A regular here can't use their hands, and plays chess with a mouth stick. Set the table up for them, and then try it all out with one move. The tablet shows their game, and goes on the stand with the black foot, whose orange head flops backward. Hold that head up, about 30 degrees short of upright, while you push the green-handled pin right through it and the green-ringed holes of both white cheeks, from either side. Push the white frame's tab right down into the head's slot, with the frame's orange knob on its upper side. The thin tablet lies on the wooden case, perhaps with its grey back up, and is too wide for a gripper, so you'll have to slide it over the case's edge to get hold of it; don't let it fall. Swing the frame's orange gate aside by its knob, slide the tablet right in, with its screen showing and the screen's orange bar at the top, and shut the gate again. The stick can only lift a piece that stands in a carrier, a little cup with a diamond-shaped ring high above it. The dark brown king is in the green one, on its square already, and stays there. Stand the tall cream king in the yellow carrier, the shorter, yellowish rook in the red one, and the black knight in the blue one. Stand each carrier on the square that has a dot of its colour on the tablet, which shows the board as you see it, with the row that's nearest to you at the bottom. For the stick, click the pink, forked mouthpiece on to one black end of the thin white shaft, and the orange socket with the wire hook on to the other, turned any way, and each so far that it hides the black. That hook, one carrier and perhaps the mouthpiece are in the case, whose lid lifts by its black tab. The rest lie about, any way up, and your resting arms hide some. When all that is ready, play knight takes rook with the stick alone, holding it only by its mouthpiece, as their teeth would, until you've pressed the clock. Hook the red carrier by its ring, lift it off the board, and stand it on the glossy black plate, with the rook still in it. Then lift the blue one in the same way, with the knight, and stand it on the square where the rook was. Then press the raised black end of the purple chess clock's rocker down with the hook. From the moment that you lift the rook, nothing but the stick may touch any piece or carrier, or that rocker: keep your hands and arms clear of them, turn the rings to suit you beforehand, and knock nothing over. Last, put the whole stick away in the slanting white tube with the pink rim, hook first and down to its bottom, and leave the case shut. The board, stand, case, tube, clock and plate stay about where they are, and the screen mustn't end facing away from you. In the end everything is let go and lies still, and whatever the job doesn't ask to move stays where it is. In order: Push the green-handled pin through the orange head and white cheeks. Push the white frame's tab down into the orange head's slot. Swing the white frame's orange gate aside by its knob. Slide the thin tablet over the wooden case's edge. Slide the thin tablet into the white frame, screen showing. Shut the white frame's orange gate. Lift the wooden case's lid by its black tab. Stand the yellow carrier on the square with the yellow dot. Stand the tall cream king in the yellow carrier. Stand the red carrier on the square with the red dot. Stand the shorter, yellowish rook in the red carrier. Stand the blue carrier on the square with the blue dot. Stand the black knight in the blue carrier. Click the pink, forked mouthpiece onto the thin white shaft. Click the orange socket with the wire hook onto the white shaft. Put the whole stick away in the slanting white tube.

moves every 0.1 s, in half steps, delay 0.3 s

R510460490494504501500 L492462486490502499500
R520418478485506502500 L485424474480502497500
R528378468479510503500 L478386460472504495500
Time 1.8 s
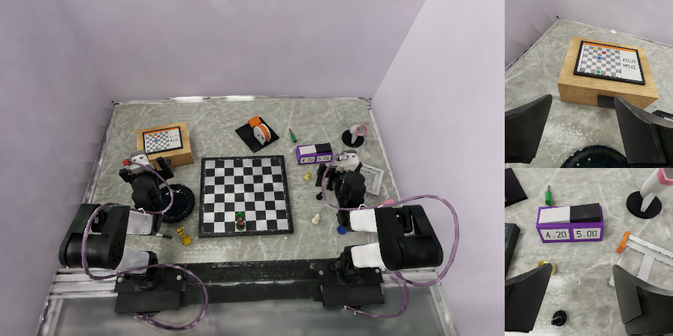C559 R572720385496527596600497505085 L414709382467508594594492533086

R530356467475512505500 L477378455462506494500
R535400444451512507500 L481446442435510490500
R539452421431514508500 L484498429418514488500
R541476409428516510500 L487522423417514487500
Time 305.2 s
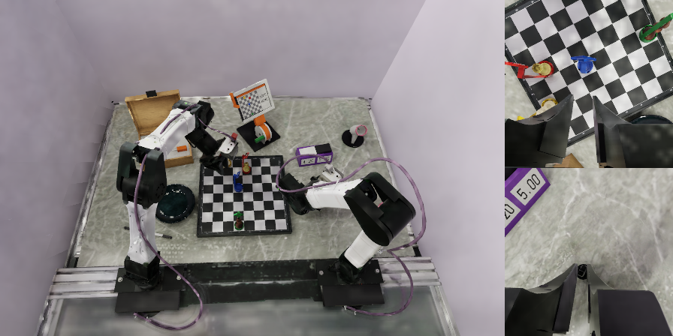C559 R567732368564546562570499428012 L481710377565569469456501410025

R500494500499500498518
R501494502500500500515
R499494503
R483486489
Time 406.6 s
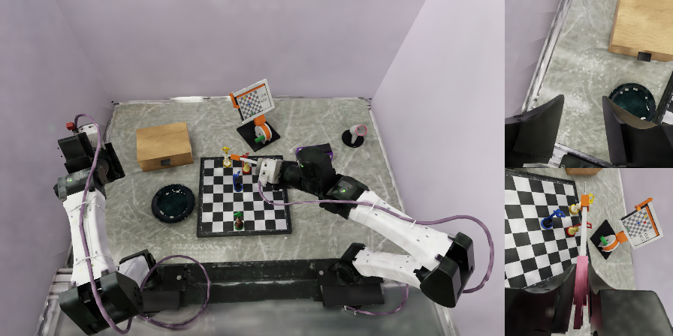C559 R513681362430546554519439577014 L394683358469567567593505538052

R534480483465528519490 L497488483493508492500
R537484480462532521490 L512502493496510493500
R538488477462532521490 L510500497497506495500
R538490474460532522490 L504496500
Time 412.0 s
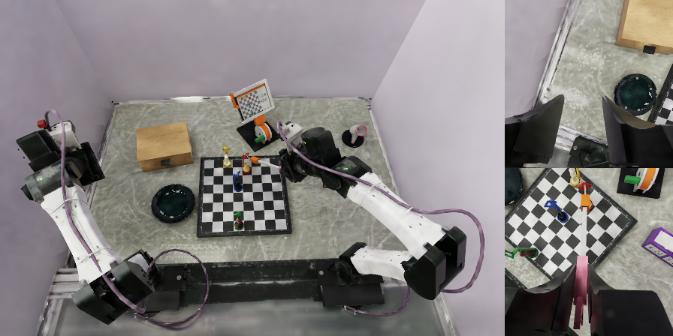C559 R523687365446563555573503568014 L388674351472571565593502537052

R497496504
R497498502
R498498501
hold
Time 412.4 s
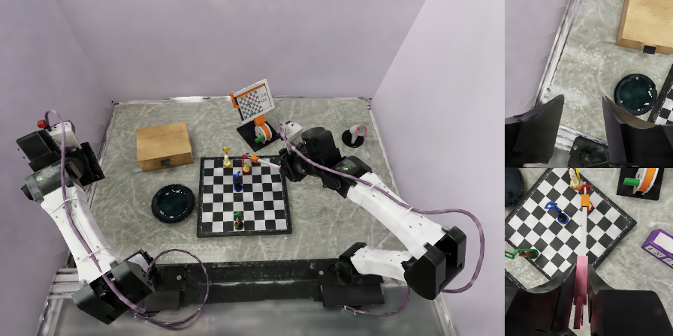C559 R522687365445563556573503568014 L388674351472571565593503537052

hold
hold
hold
hold
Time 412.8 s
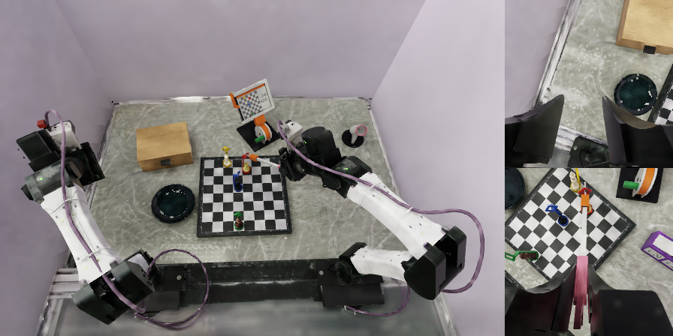C559 R522686366445562556573503569014 L388674351472571565593503537052

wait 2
R498494501498502501490
R495484503497504502490
R495472503495506503490
R495460503495506503490
R482466492494500501490
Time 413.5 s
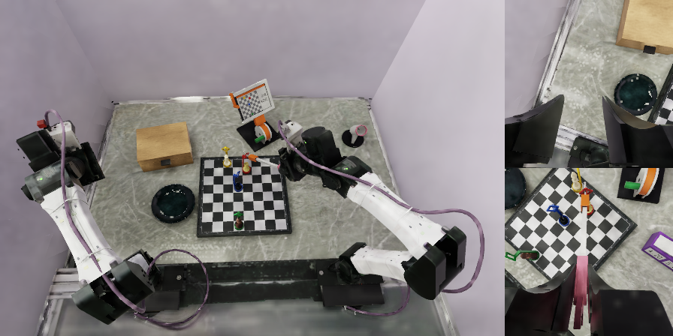C559 R522686365444561556572503569014 L388674351472571565593503537052

R469476481495496498490
R449490469494490497490
R436500462494488497490
R432502464495488496490
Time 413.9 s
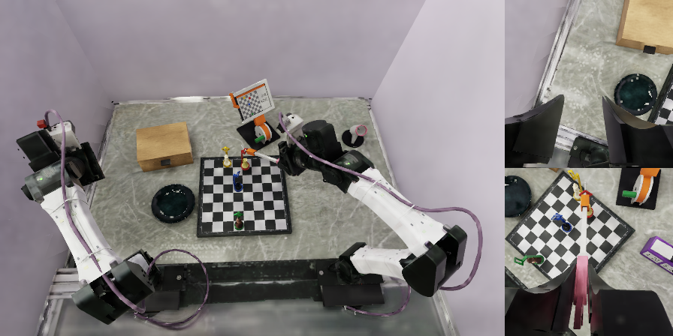C559 R520680367443559556573505569014 L388674351472571565593503537052

R432500469496490497490
R432496472499490498490
R433494473500492500490
R429492475501492502490
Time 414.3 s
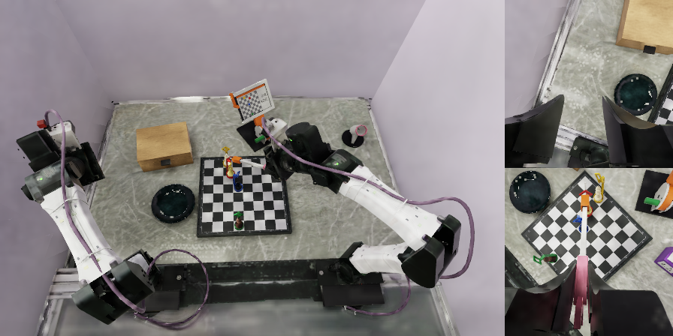C559 R509680361438561549565506576014 L388674351472571565593503537052

R426492477501492502490
R425490480504492503490
R426490482505490504490
R431490483505492504490
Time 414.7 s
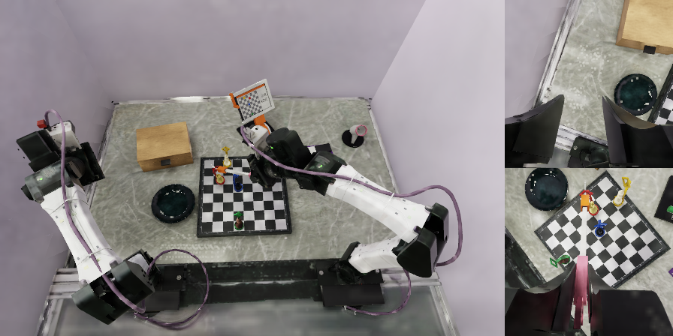C559 R498682355435563542558507581014 L388674351472571565593503537052

R433488487505492504490
R434488489505494504490
R435490486505494504490
R437492485503494505490
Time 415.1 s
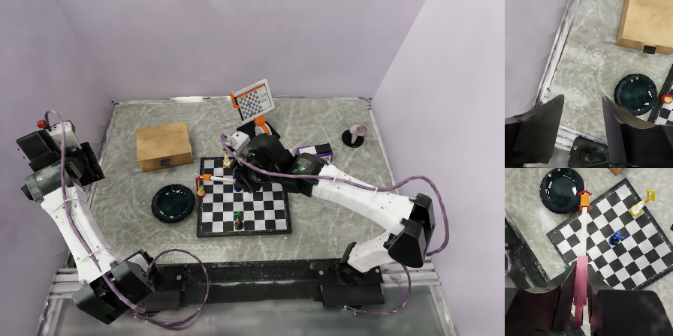C559 R488683351432564536552507585014 L388674351472571565593503537052

R437492485503492505490
R435490486503492505490
R438488487503492505490
R449488487503494505490
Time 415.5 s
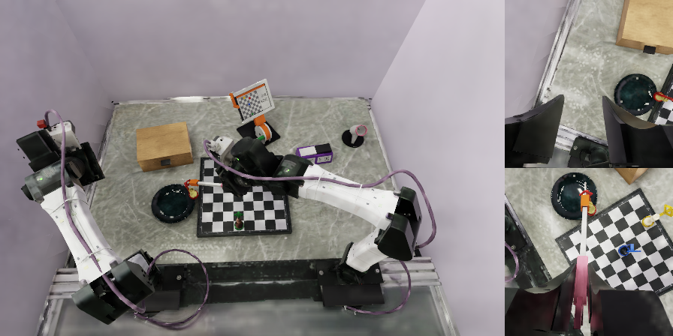C559 R480683348430564533547506588014 L388674351472571565593503537052

R459492488503496505490
R467496491503496505490
R468496492503498505490
R469498494503498505490
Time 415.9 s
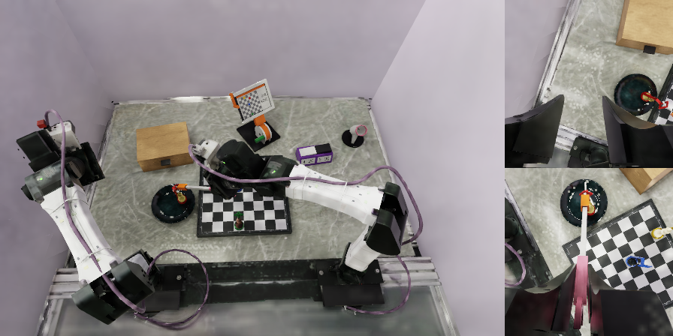C559 R471684345428564529542507590014 L388674351472571565593503537052

R475494496
R478496498
R483498498
R486504499
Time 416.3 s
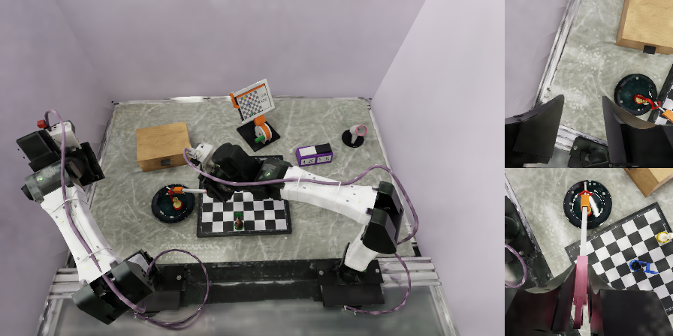C559 R468686344428564527541507591014 L388674351472571565593503537052

R487506498
R492510498
R495514496
R497516495
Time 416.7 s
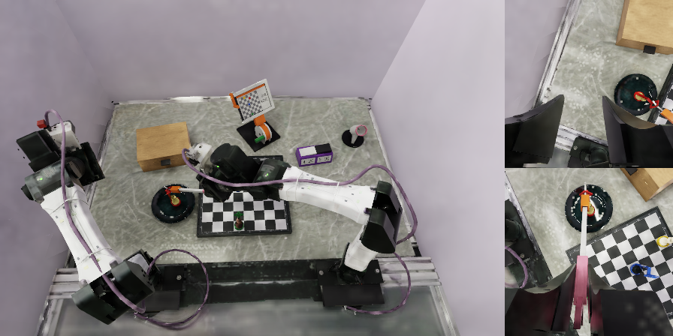C559 R467685344426562528540507591014 L388674351472571565593503537052

R497516495
R499518494
R500518496
R502514499
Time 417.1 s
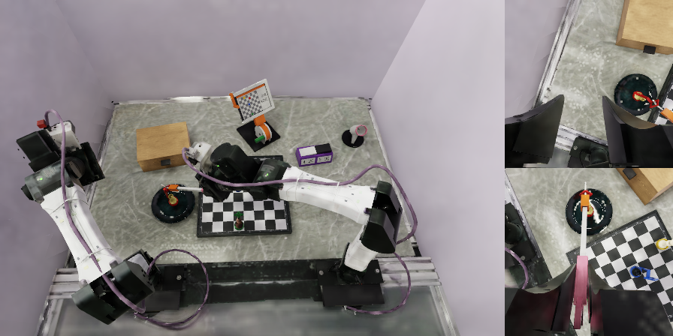C559 R466685345425560528540507591014 L388674351472571565593503537052

R501508502
hold
hold
hold
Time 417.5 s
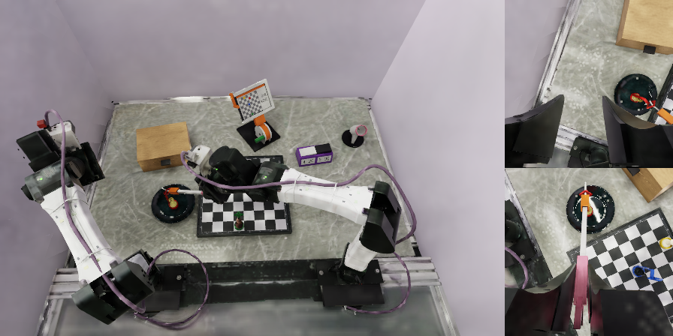C559 R466687344426561528540507592014 L388674351472571565593503537052

hold
hold
hold
hold
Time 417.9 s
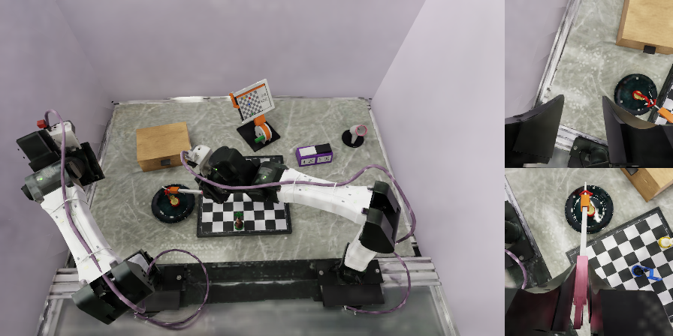C559 R466687344426561529541506591014 L388674351472571565593503537052

hold
hold
hold
hold
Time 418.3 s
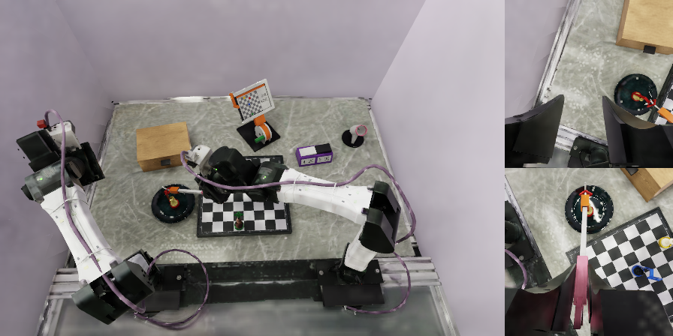C559 R466687344426561529541506591014 L388674351472571565593503537052

hold
R500504500
R500508500499500498490
R500514500
R500516500498500497490
R500516500
R499512498
R500510500
R500508500
R500508500
R500508500
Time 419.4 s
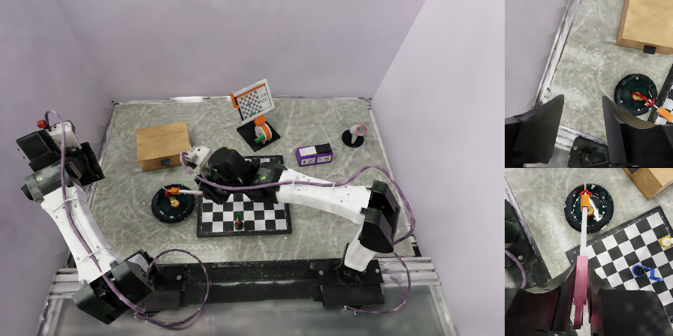C559 R466688344427562528541506591014 L388674351472571565593503537052

R500506500
R500506500
hold
hold
hold
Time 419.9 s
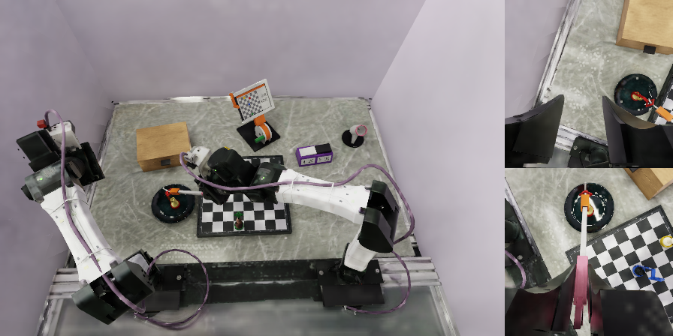C559 R466689344427562528541506591014 L388674351472571565593503537052

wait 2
R507502496498500497490
R513504495
R518504492496500493490
R524504489497500490490
R525500488497500490490
R530498488497500490490
R525494488498500492490
R528492489498500492490
